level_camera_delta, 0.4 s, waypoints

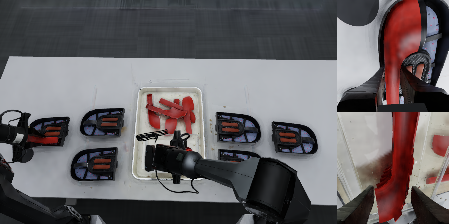R 32 798 218, 22 93 29, 1 -30 95, 54. L -463 793 274, 36 92 15, 3 -17 98, 22. Camera 856, -1 90 43, 100 2 0

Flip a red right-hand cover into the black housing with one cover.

R500500500500500500501 L502500501500501500478
